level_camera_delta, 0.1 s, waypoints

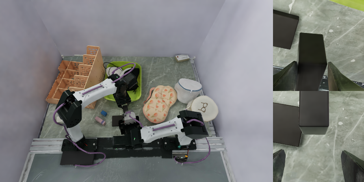R -18 843 289, -21 48 86, 97 -1 24, 60. L -43 828 397, 2 99 15, 91 -8 41, 33. Camera 957, 3 85 52, 100 -4 0

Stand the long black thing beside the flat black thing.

R504501500500500499499 L496499497499500501467
